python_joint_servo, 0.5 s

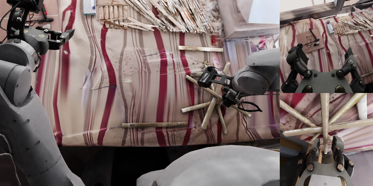R joints 22 -64 -63 -106 16 11 41, 279 -230 43, -14 -11 -98, 80 -59 -5, 39. L joints 84 -85 -117 -117 62 -34 -70, 451 348 217, 77 -21 -60, -25 -97 1, 121. Camera 152 204 852, 18 -15 -97, -2 -99 15
right.servo_j([0.381, -1.118, -1.105, -1.855, 0.285, 0.195, 0.715])
right.gripper.move(0.039)
left.servo_j([1.464, -1.490, -2.041, -2.039, 1.083, -0.585, -1.217])
left.gripper.move(0.121)

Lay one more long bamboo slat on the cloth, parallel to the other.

right.servo_j([0.359, -1.122, -1.107, -1.842, 0.282, 0.199, 0.703])
right.gripper.move(0.000)
